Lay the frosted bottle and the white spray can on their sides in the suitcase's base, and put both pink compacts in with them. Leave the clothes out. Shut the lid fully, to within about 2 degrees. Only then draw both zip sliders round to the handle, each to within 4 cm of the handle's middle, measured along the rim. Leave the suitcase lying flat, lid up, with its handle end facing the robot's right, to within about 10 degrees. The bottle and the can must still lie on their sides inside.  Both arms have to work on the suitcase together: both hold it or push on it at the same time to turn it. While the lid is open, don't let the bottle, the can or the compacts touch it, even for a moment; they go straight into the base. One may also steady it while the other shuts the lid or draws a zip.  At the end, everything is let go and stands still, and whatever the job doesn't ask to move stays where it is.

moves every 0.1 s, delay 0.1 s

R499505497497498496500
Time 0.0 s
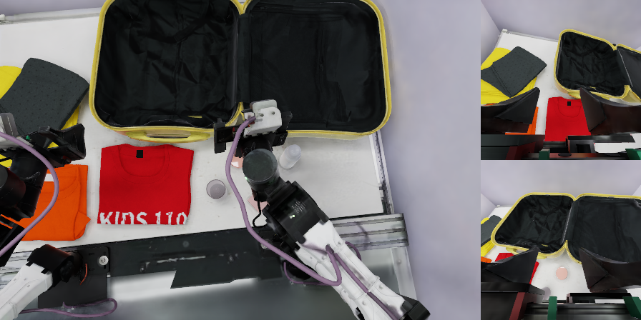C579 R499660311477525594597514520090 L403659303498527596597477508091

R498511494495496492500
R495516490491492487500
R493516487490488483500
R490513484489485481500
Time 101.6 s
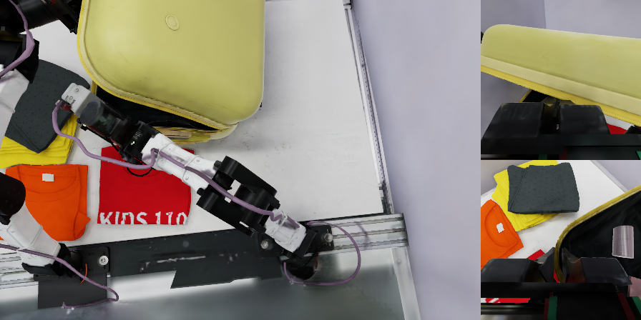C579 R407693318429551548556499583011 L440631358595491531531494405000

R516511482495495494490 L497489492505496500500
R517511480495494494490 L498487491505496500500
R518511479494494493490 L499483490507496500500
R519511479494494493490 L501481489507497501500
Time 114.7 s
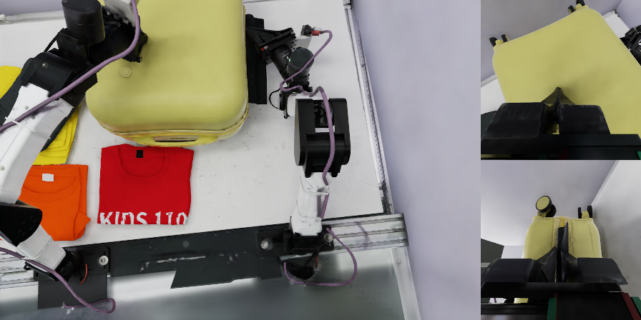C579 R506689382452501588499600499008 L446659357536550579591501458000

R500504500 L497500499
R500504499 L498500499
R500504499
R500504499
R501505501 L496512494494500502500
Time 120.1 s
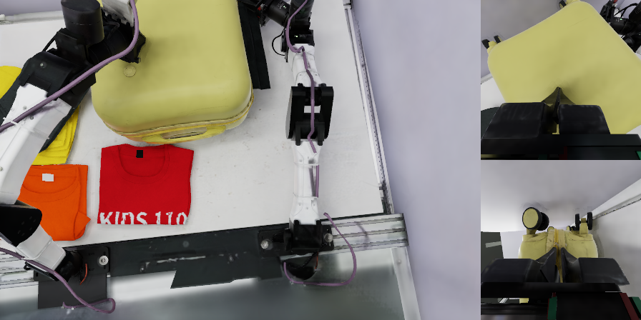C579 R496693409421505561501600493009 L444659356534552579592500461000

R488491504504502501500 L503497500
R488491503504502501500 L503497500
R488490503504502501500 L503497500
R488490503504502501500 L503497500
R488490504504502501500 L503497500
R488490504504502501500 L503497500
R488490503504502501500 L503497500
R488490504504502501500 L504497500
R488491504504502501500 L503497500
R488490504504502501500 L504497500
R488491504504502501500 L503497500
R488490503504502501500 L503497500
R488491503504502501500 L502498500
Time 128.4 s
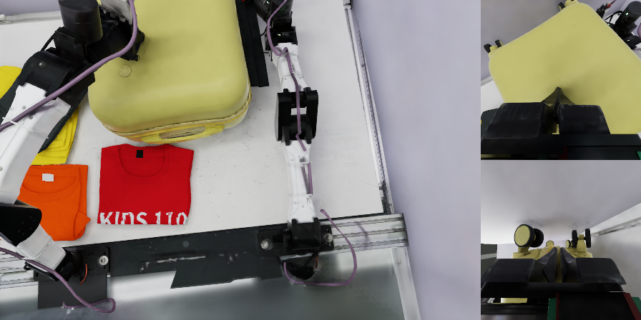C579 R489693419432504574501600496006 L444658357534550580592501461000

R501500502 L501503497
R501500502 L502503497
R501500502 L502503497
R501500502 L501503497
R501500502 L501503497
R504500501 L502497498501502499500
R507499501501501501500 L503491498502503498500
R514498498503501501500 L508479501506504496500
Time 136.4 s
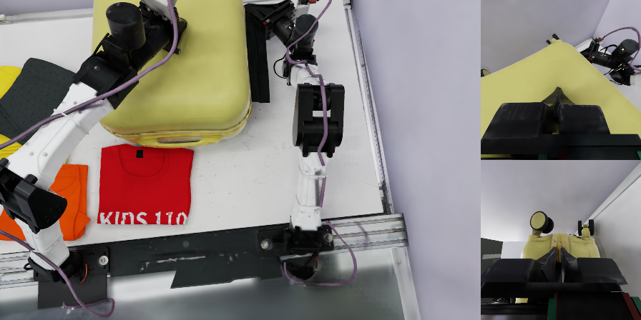C579 R504690401439501579500600499007 L468659366548529583586499450000

R494503500498498501500
R494503500498498501500
R494503499498498501500
R494501499
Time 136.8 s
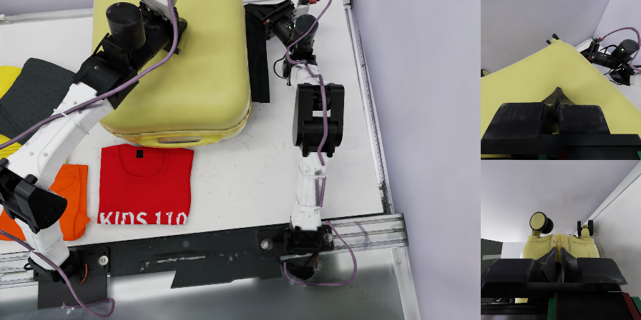C579 R505691401439501580500600499007 L468659366548529583586499450000

R494500499
R494499499
R496498500
R498497500
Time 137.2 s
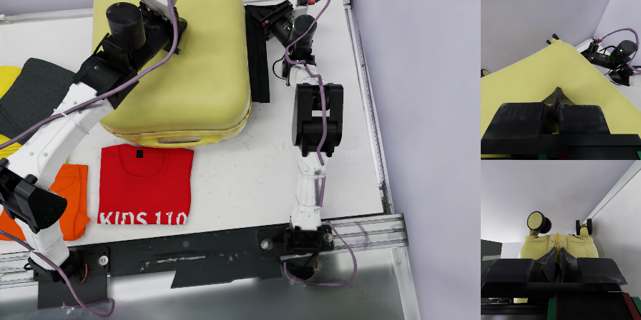C579 R503692401439502579500600497007 L468659366548529583586499450000

R500496501
R500496500
R500496500
R500498500
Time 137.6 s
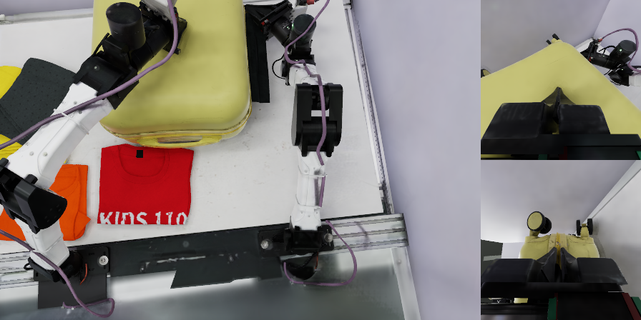C579 R503692401439502579499600497007 L468659366548529583586499450000

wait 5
R499499500 L498512497496500503500
L497524494492500505500
R498500500 L496532492490500506500
R498500500 L494541491487500508500
R497500501500498499500 L493547490486500509500
R496500502499497499500 L493552489484500510500
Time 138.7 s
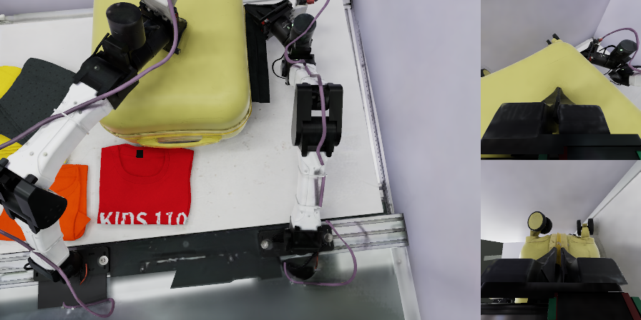C579 R503691401439502579499600497007 L468659366548529583587499450000

R495501503499496500500 L493555488483500510500
R494502504499495500500 L492559488482500511500
R494504503499495500500 L492558488483500511500
R494504504499495500500 L493557488483500511500
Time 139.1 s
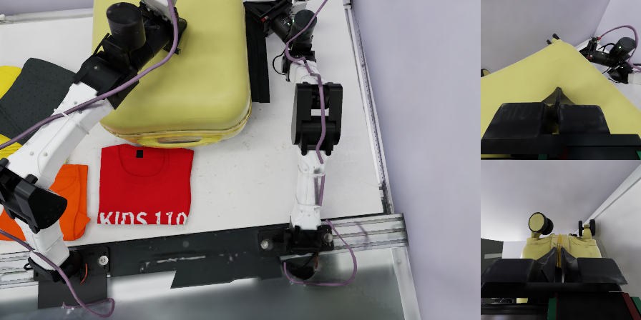C579 R503691403436502577499600497008 L468659366548529583587499450000

R492503505499494499500 L493557488483500511500
R491502507499493499500 L492557489483500510500
R489502508499493499500 L492557489483500510500
R489502508499493499500 L492557489483500510500
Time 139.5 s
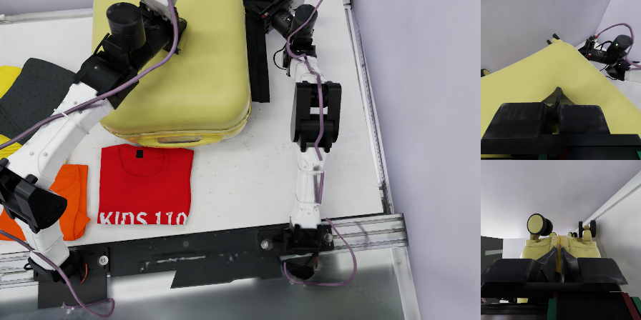C579 R502691405431501573499600497008 L468659366548529583587500450000

R489502507499494499500 L495556488483501510500
R489501506499496500500 L496554489484501509500
R491502504 L497542491488501507500
R492502502 L498533493490501506500
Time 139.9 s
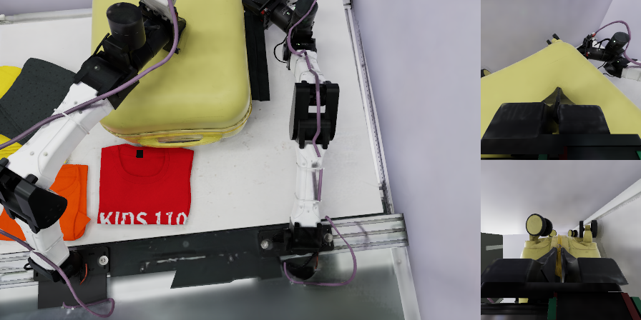C579 R500691407427501568499600497008 L467659367547529584587500451000

R493501502 L499526494492501504500
R493501501 L499523495493501504500
R493502501 L500518496495501503500
R493501501 L500515496496501502500
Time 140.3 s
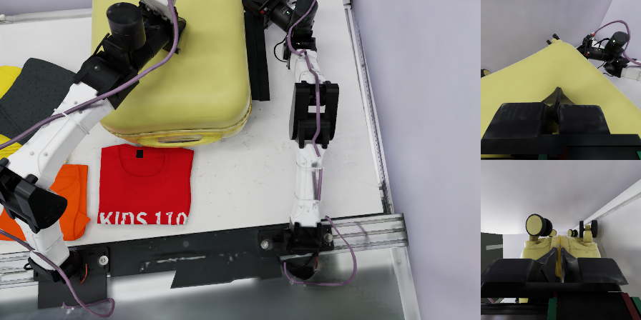C579 R500691407426501568499600497008 L467659367547529584587500451000

R494502501 L500512497496501502500
R494501501 L500509498497501502500
R495501501 L500506498498501501500
R495501500 L501503498
R496502499 L501500499499501500500
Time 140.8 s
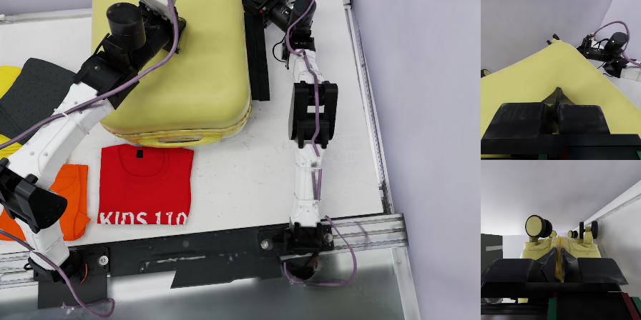C579 R499691408427502569499600497008 L467659367547529584587500451000

R497501498 L501499499500502500500
R498502498
R498501498 L502499498
R499501498 L503499498
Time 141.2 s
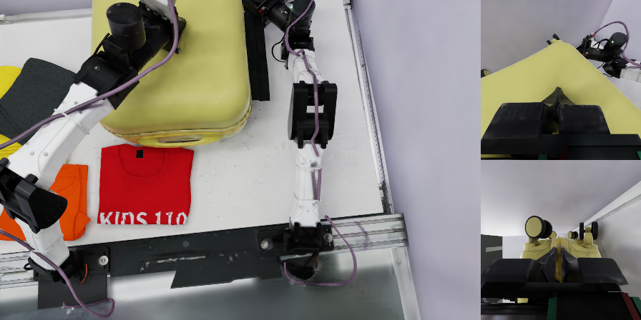C579 R499691408428502569499600497008 L467659367547529584587500451000

R499502498 L503499498
R499502498 L502499498
R499501498 L502499498
R499502498 L502499498
R499501498 L502499498
R499501498
R499501498
R499501498
R499501498
R499501499
R499502499 L499512496496500502500
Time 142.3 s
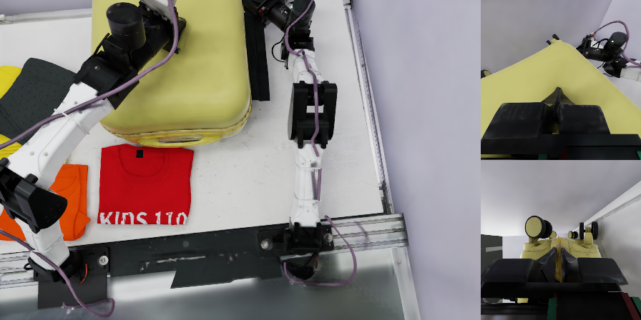C579 R499691408428502569499600497008 L467659367547529583587500451000

R498502499500498499500 L497524493492500504500
R498502499 L495533492489500506500
R498502498 L494541490487500507500
R497503499500497500500 L494546489485500508500
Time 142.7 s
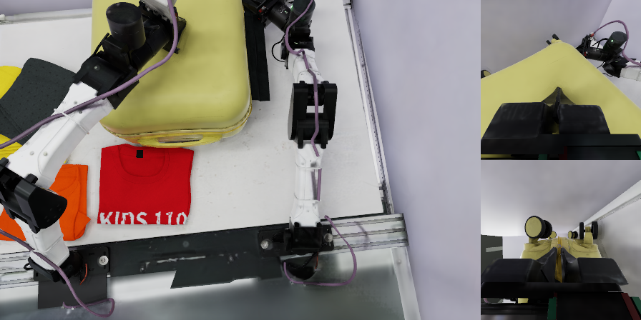C579 R499691408428502569499600496008 L467659367547529583587500450000

R495503500500496500500 L493552488484500509500
R494503501500494500500 L492555488483499510500
R493503502499493500500 L492559488482499510500
R493504502499493500500 L492558488482499510500
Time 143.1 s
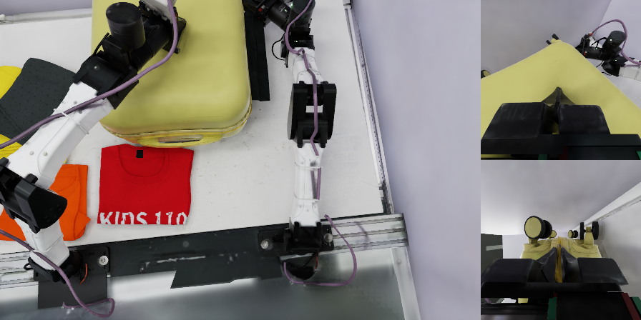C579 R498691409426502567499600497008 L467659367548529583587500450000

R493504502498494499500 L492557488482499510500
R493503503499494499500 L492557488482499510500
R492503505499493499500 L492558488482499510500
R490503506500496499500 L492557488482499510500
